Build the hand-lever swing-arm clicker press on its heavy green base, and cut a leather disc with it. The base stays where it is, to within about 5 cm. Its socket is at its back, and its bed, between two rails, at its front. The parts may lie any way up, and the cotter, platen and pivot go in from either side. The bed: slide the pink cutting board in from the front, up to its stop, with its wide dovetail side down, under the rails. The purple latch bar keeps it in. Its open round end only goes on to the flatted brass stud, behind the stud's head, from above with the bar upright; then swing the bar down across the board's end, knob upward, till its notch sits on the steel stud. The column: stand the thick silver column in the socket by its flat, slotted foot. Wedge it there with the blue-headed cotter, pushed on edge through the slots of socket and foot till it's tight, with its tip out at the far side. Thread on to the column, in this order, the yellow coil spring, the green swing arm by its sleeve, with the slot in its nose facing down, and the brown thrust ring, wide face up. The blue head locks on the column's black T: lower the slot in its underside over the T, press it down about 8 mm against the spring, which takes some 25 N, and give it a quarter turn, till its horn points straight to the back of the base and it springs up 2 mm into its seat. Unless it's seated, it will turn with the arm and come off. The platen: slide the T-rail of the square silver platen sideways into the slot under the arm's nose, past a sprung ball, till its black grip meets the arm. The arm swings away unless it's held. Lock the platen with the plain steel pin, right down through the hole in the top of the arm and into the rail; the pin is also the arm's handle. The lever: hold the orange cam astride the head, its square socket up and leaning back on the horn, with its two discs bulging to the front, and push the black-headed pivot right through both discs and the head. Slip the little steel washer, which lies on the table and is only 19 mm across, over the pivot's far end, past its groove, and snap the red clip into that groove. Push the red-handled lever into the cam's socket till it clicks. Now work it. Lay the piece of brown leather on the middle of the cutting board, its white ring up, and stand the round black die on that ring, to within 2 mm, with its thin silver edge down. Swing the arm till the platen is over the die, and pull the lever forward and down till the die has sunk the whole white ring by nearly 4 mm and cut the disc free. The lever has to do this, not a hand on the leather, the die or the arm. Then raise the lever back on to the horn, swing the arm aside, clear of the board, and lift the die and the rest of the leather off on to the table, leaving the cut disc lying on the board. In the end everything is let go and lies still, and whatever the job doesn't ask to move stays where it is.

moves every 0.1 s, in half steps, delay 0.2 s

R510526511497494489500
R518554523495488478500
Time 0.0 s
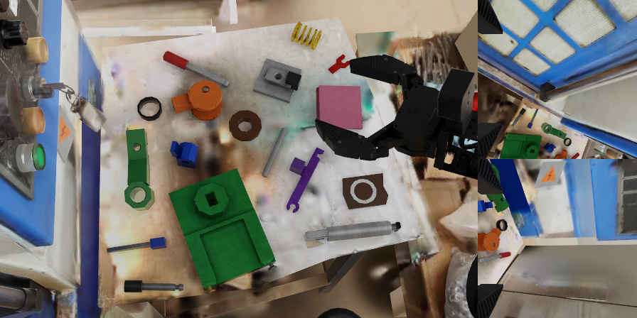C568 R530691354417529547550502587108e621705257 L448629233468584544581500559108e483596131

R522554528495490478500e559462553
R522554525495488478500e558456555
R525562528494486475500
R524552527495490478500
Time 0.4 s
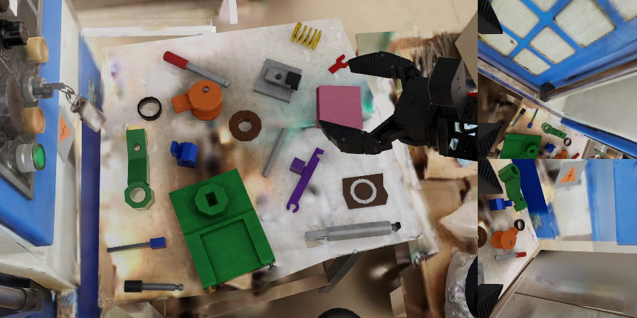C568 R533701358418542538542499591108e628700265 L448629233468584544581500559108e483596131

R518554523494488480500
R518564523492484476500
R518556521492488479500
R518556521495488478500
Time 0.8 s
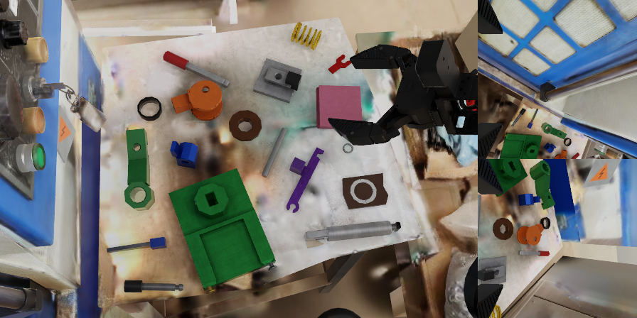C568 R538712364423557529533496594108e635693277 L448629233468584544581500559108e483596131

R521566523494486475500
R517558518494488480500
R517556518492486479500
R521564523492484476500
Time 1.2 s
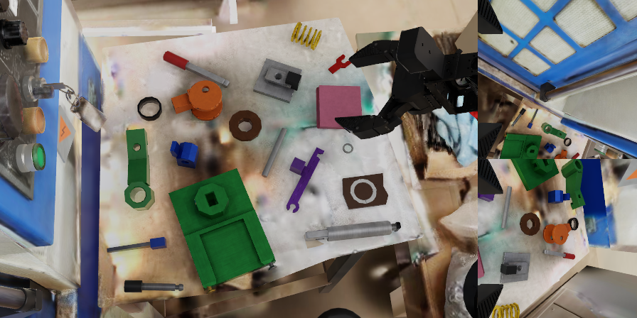C568 R542723369430568521525495597108e638685288 L448629233468584544581500559108e483596131

R519556522495488478500
R521558520493488477500
R519560519493486477500
R518554521494488480500
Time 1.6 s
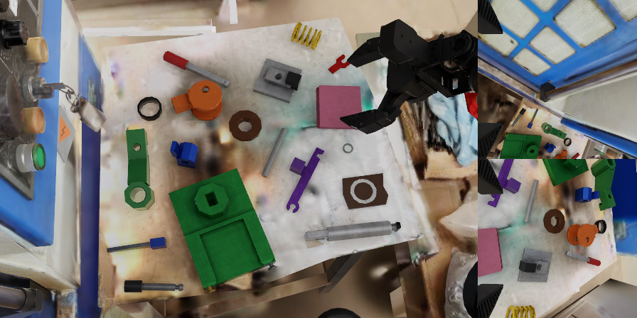C568 R546734373440579512514496599108e638678299 L448629233468584544581500559108e483596131

R511532509496494488500
R510526511496496491500
R511528509497494489500
R511528509497494489500
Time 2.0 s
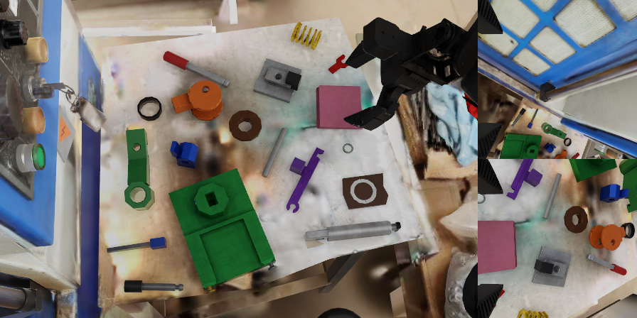C568 R549741377448585506508498600108e636673307 L448629233468584544581500559108e483596131

R506522506498494492500
R506520506497496493500
R507516504497496493500
R505516503497496493500
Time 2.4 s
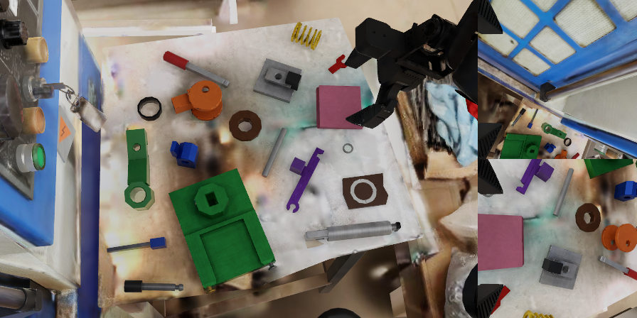C568 R550746379454588503504498600108e635670311 L448629233468584544581500559108e483596131

R503514502499496494500
R505514503
R505512503498498496500
R504510500
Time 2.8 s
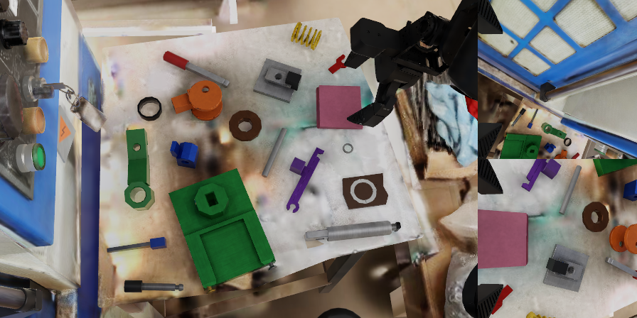C568 R551748380456590502502499600108e633668314 L448629233468584544581500559108e483596131

hold
R500504496
hold
hold
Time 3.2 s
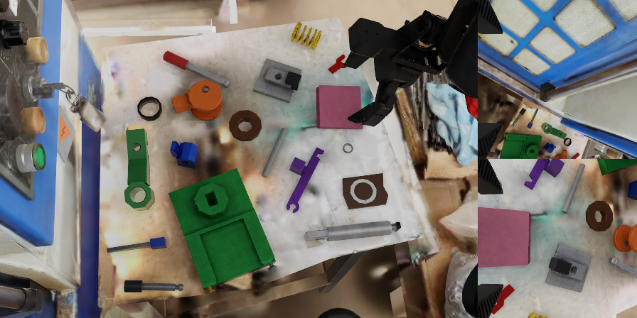C568 R551749380458591501501500600108e633668315 L448629233468584544581500559108e483596131

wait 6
R494516501
R490530501500502500500
R494524501
R494520501500502500495
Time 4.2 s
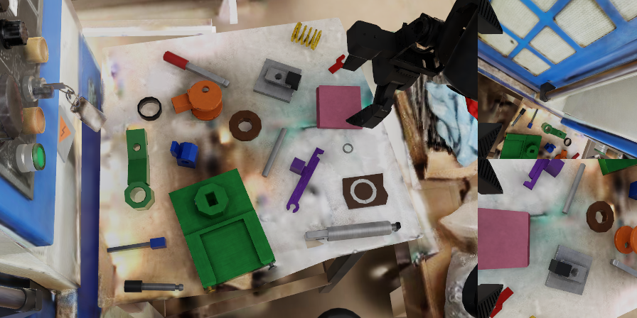C568 R551752380458591501502500600108e632668316 L448629233468584544581500559108e483596131

R493520503500502500495
R494520501
R495514504
R495512504
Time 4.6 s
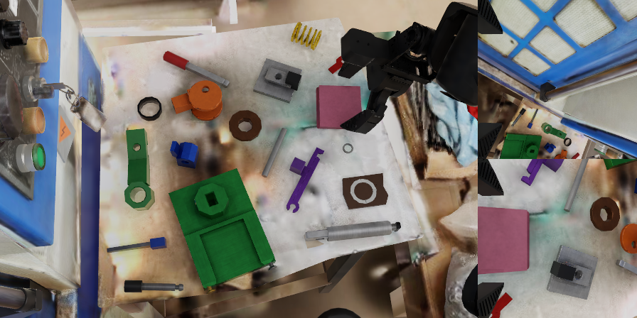C568 R549756379458591500503501600104e631669317 L448629233468584544581500559108e483596131

R493512503
R494512501
R496508502
R498506503
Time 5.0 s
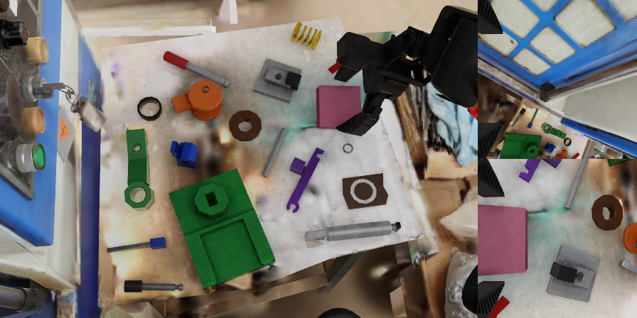C568 R548759379458591500503501600103e629670317 L448629233468584544581500559108e483596131

R498506503
R498504503
hold
hold
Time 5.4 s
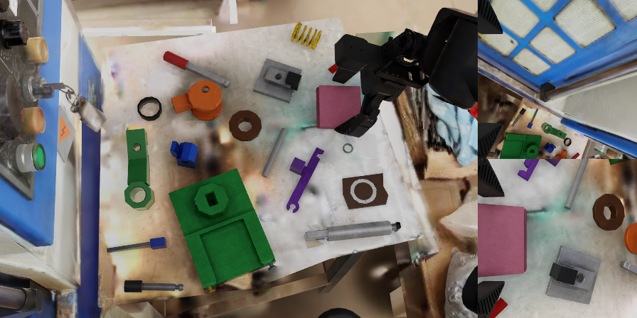C568 R548760379458591500503501600103e629670318 L448629233468584544581500559108e483596131

hold
hold
R500500500502502501460
R500500500502502501460
R499496502500500500460
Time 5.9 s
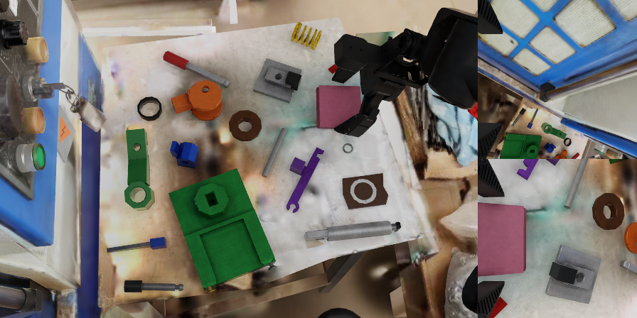C568 R548760379458591501503500600098e629670318 L448629233468584544581500559108e483596131

R500498500500500500460
R500498500500500500460
R500498500500500500460
hold
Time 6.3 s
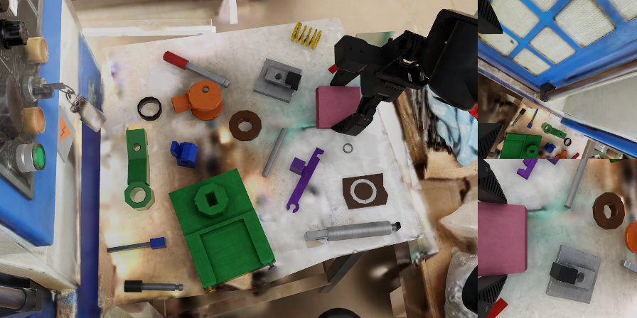C568 R548760380458591501504500600090e629670317 L448629233468584544581500559108e483596131

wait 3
R500466500
R498432499
R481414478503488502490
R470418450503480502490
R468450438503484499490
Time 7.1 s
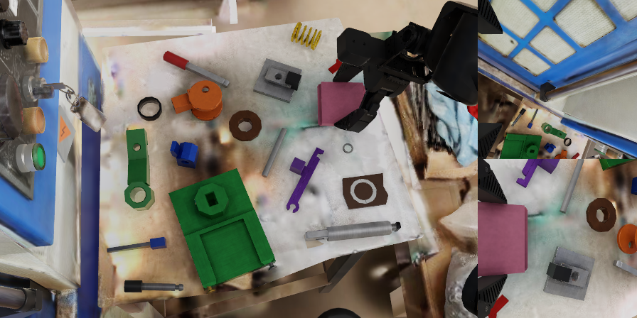C568 R547750377458591499501501600090e631668317 L448629233468584544581500559108e483596131

R468476438502490501490
R468486435500492500490
R478490463
R477492465502496501490
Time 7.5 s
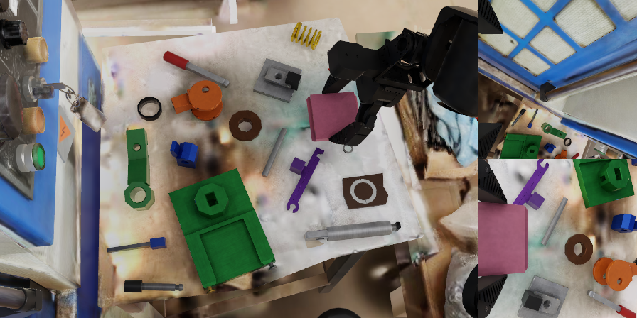C568 R541744363459591496492501600090e633667315 L448629233468584544581500559108e483596131

R472496450502496501490
R465496431501492503490
R478500456
R478500456
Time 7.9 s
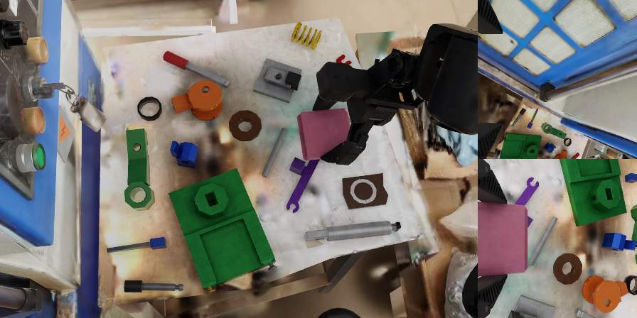C568 R536742354458591496489500599090e633668314 L448629233468584544581500559108e483596131

R472500443500496500490
R463500427499492502490
R477500457
R478500456
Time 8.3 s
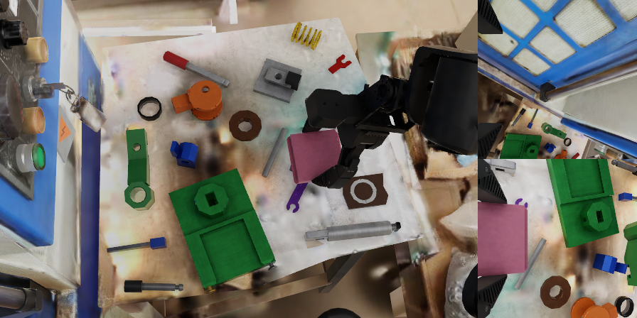C568 R531742343458591494486500599090e632670314 L448629233468584544581500559108e483596131

R471500444500496500490
R463498427499492502490
R475498456
R477498455
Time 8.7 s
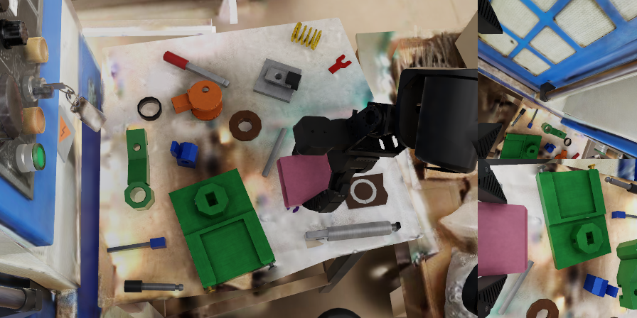C568 R526743333459591493484500599090e630674315 L448629233468584544581500559108e483596131

R471500444500496500490
R462496429499492502490e463532514
R473496457
R474496458
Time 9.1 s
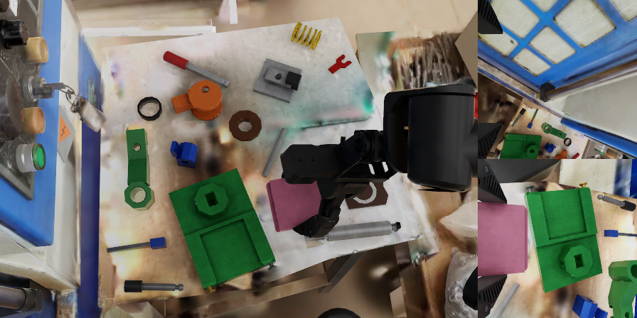C568 R522743322459591492482500598090e625680315 L448629233468584544581500559108e483596131

R471500444500496500490
R461496426499492502490e443548504
R471494456501494503490e465520511
R472496459
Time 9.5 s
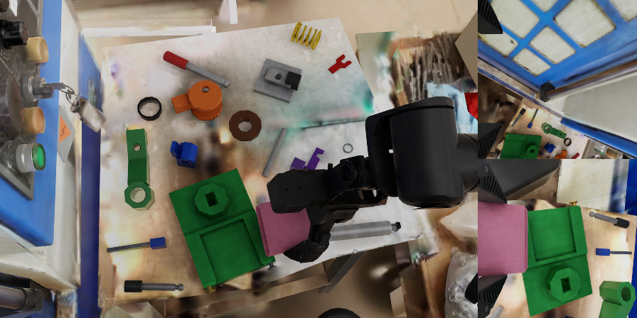C568 R517743311460591491480500598090e617686317 L448629233468584544581500559108e483596131

R470500446502496501490
R466500434499492502490
R477500462
R478510460498494499490e467504515
